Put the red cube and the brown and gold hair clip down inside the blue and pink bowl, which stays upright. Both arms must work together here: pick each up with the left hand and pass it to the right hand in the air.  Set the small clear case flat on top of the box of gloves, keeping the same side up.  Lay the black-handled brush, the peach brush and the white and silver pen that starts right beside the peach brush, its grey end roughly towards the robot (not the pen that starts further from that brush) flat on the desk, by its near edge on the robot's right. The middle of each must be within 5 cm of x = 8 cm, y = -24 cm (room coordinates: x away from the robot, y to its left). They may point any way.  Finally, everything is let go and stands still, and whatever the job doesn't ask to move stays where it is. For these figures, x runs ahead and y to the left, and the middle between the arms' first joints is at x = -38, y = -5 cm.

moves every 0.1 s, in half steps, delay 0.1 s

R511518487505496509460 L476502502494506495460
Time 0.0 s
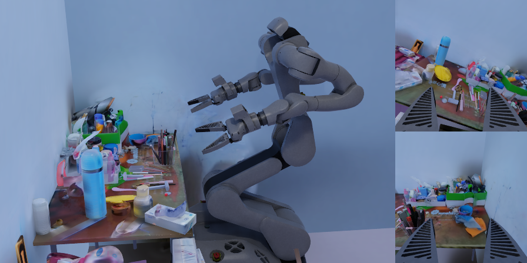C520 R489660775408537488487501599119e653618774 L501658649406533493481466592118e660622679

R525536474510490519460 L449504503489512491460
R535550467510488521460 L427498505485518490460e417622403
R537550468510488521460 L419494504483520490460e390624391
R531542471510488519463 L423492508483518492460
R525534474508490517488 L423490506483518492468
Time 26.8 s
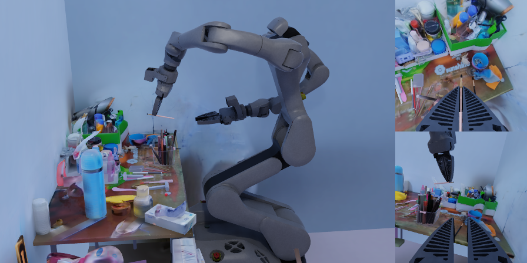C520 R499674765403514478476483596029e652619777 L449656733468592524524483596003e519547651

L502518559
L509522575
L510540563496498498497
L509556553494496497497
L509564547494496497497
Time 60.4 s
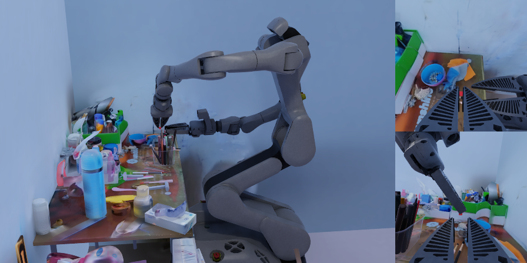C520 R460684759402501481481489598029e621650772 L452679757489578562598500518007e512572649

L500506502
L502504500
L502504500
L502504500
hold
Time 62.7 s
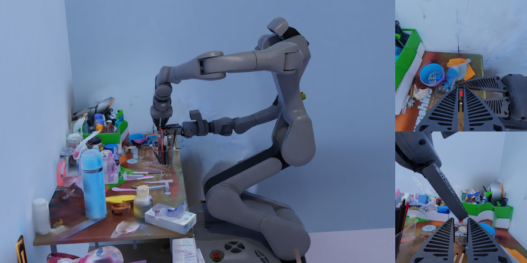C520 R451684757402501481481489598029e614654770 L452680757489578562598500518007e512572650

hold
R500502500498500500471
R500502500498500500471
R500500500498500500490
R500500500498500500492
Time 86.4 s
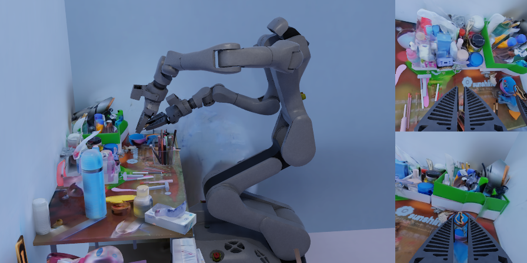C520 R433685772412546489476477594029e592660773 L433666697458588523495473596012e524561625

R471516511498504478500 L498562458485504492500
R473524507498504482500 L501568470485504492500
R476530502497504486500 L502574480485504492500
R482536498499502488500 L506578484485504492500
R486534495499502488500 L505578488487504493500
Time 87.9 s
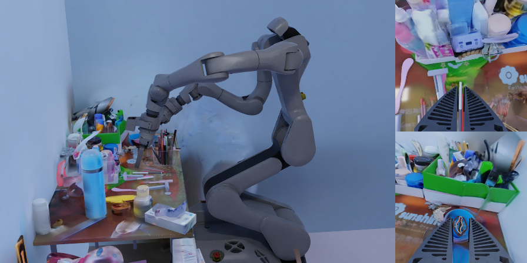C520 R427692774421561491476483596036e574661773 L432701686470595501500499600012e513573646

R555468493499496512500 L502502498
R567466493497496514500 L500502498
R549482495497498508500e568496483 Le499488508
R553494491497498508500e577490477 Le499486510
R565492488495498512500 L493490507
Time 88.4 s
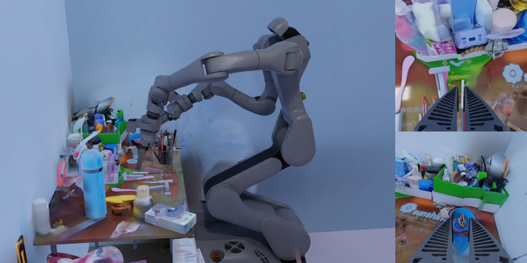C520 R438684773416553489476481595036e590660772 L433702684471596500500500600012e513573647

R579496490495498512500 L498496504
R559502494497498506500 L500500502
R559500494497498508500
R567492493495498512500
R581496492495498512500
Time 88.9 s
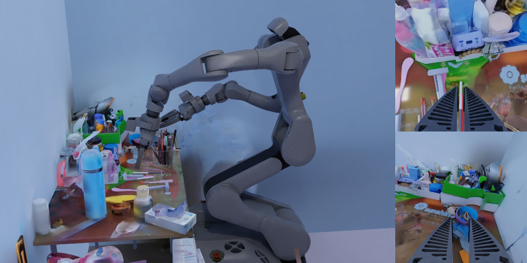C520 R452681770411543485475482595036e611654769 L432702685470595500500500600012e513572647

R559502496497500506500
R559500496497498506500
R567492491495498512500e581446512
R579494492495498512500e589432517 Le499488506
R559504494497498506500 Le499488508
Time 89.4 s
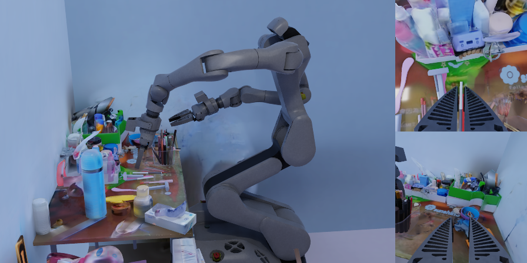C520 R467678768407533483476483595036e631643768 L433702685470596500500500600012e513572648

R559502494497498506500 L496494502
R567494493497498510500
R573496493497498510500
R557500496497498508500e541454516
R547502497497498506500e530464519
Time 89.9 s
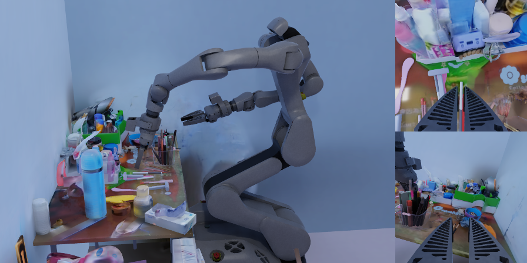C520 R482676766405525480475482595036e644630770 L432701685470595500500500600012e513571649

R541500494497498506500
R535500493
R529500495498500502500
R522498496498500504500
R519500496
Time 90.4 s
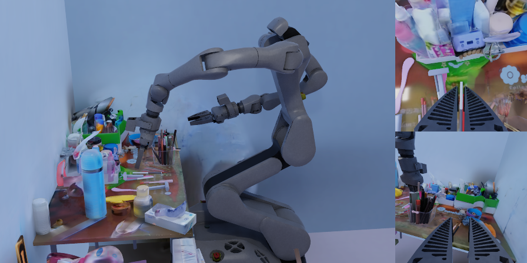C520 R490675766404520479475482595036e649624772 L432702685470595500500500600012e513571649

R517500496
R514500497498500502500
R512500497e505492509
R512500497
R515498495500498502500
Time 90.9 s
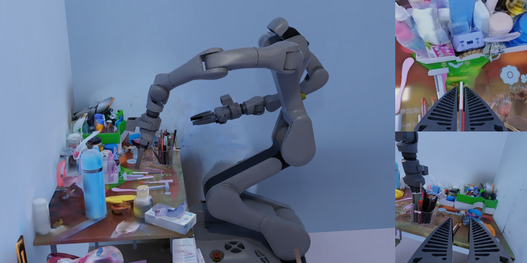C520 R493675765404518479476483595036e650622772 L432702685470595500500500600012e513571649

R510500497
R504502498
hold
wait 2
L500512500
L500522500
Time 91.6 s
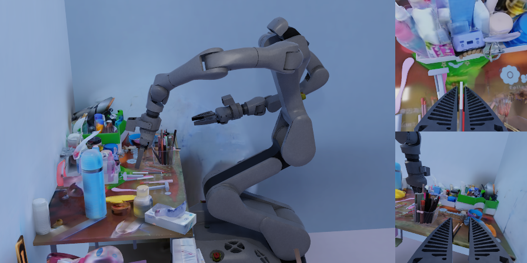C520 R495675765404517478475482595036e651621773 L432702685470595500500500600012e513571649

L498528498
L498528498
L500524498
L500518498
L498512496
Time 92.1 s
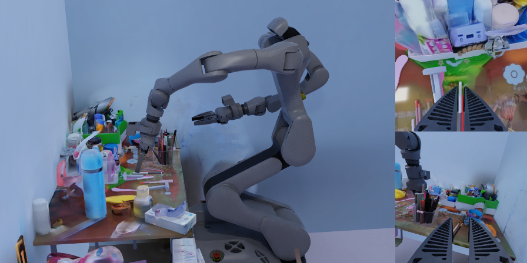C520 R495675765404517478475482595036e651621773 L432707686470595501500499600012e512574650

L498508496
L498506496
L498504496
L498502496
L498502496
L498502496500502500488
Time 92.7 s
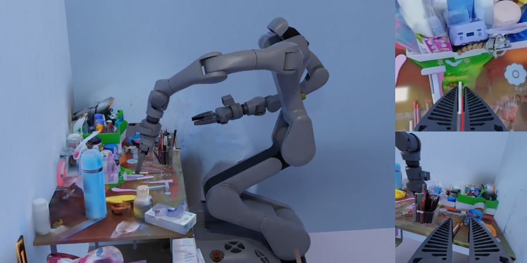C520 R495675765404517478475483595036e651621773 L432708686470595501500499600012e512575651

L500502496500502500488
L502502496500500500495
L502502496500500500495
L502502498500500500495
hold
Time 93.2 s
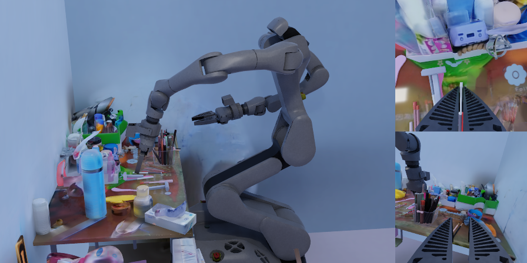C520 R495675765404517478475483595036e651621773 L432708686470595501500499600005e512575650

L502500498
L502488498
L502474498
L500448498
L500428502
L496448502
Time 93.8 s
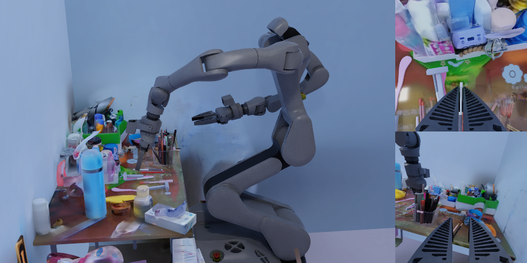C520 R495675765404517478475483595036e651621773 L433702685470595501500499600005e513572649

L496478502
L502496502
L502496502
L500496502
L500496502
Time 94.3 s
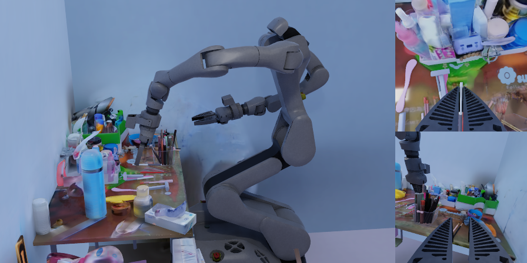C520 R495675765404517478475483595036e651621773 L432698685470595501500499600005e513568647

hold
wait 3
L506474501502504500495
L512448501504508500495
L518414504510512503495
L522392504512514505495
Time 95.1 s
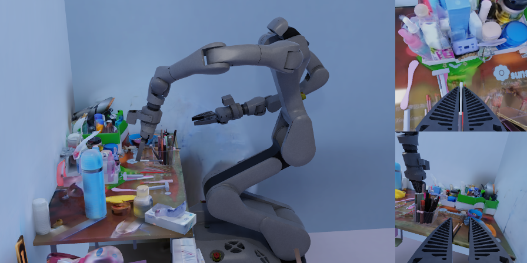C520 R495675765404517478475483595036e651621773 L434691686470595504504497600005e516564643

L520380502512514505495
L520378504512516505495
L521390528512516505495e539462454
L523400551510514505495e529472471
L522444560506508501495
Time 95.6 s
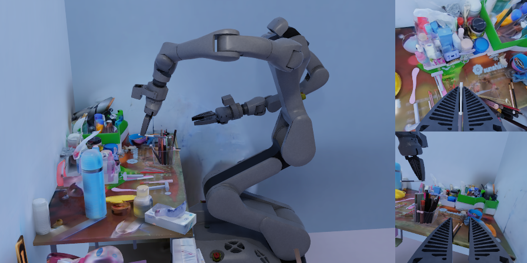C520 R495675765404517478475483595036e651621773 L440663691468593518518487598005e525550631

L515472568504506500495
L509484573
L505490549
L503496551
L502498564500502502495
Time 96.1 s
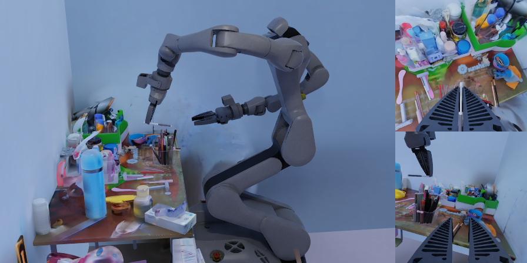C520 R495675765404517478475483595036e651621773 L444657705469592522521484596005e524547635

L504500579
L503504553
L503504553
L502502564502500500495
L506502579
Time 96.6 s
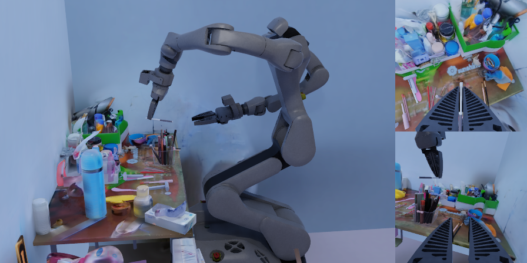C520 R495675765404517478475483595036e651621773 L444656720468592522523484596005e521547643

L505504553
L505508553
L504512563500500502495
L506514577
L505510553
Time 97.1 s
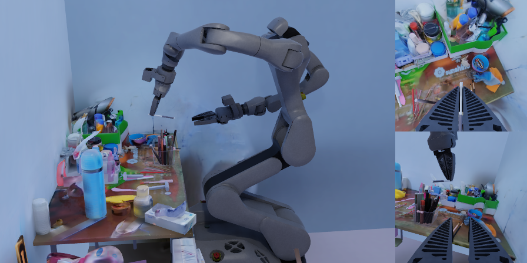C520 R495675765404517478475483595036e651621773 L446657736468592523523484596005e517549654

L506528545496500500495
L505546547494498499495
L512558558492496497495
L509542535494498497495
L508550519494498499495
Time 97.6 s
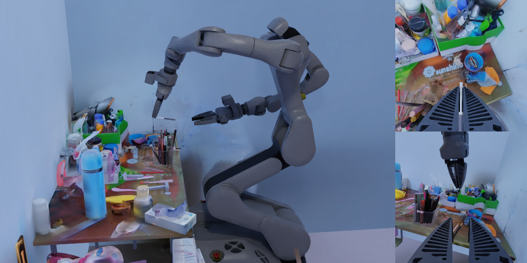C520 R495675765404517478475483595036e651621773 L447664748468593519522487597005e515554667

L505566509490494499495
L507580511488494499495
L507556511494496499495
L506556505492496499495
L502568498490494499495
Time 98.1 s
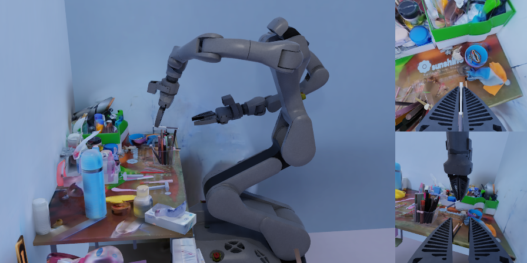C520 R495675765404517478475483595036e651621773 L449678750469594512518493598005e514561677

L508580503488494499495
L506556503492496499495
L506556503494496499495e503548530
L502568498492494499495
L510562503494496497495
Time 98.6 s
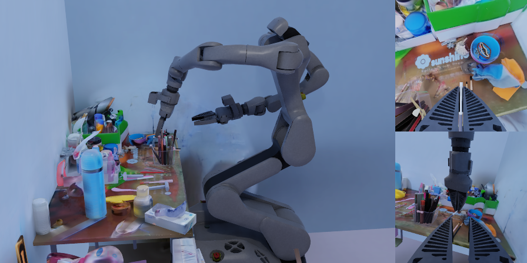C520 R495675765404517478475483595036e651621773 L449692750469595504514501599005e515571686

L510552503494500497495
L504552500
L504554502e507546515
L504552500e505544509
L508534501500498500514
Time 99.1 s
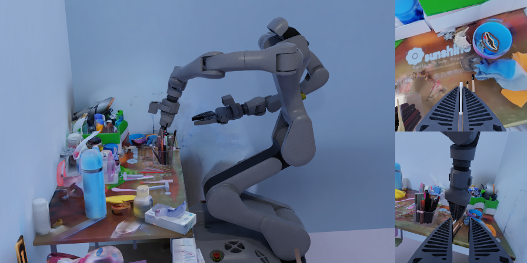C520 R495675765404517478475483595036e651621773 L449704751470595500512503599005e517581692

L506514501500500500506
L500504498
L498504498
hold
hold
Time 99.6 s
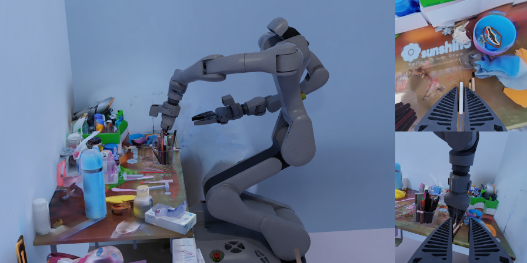C520 R495675765404517478475483595036e651621773 L450707751470595501512503599011e517583692

L498474498
L496442498
L488410501506502501534
L482396498512504501534
L477392494514506501520
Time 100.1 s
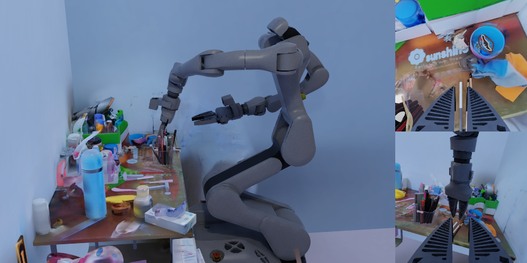C520 R495675765404517478475483595036e651621773 L450696751470595503514501599033e515577688

L477396494516508502500
L484436496510504501500
L492476495
L502496500
hold
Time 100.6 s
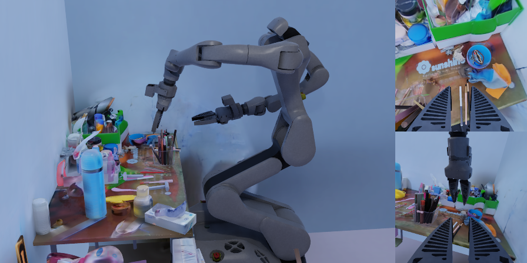C520 R495675765404517478475483595036e651621773 L447681750470595512518493598044e513567677

hold
L500496502
hold
hold
hold
hold
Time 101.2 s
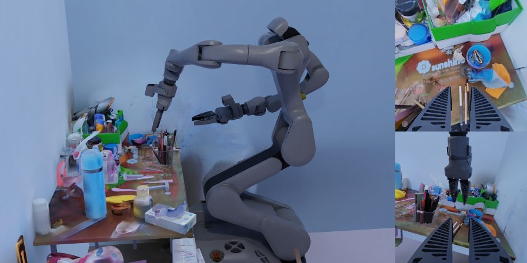C520 R495675765404517478475483595036e651621773 L447680750470595512517493598044e513566677

hold
hold
hold
hold
hold
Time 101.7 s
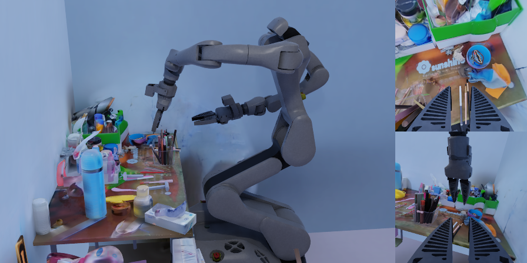C520 R495675765404517478475483595036e651621773 L447680750470595512517493598044e513566677

hold
hold
hold
hold
hold
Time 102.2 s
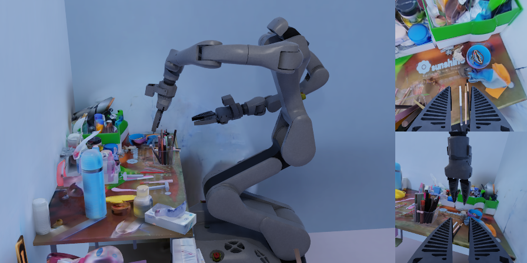C520 R495675765404517478475483595036e651621773 L447680750470595512517493598044e513566677

done
